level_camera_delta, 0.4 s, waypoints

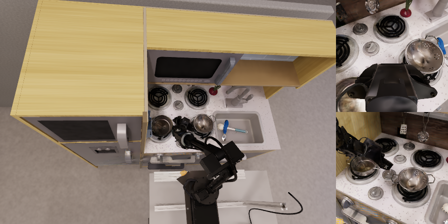R 191 840 299, 33 73 59, 88 -2 -47, 48. Camera 1005, 12 92 37, 99 -13 0

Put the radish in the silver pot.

R615514620516531492500
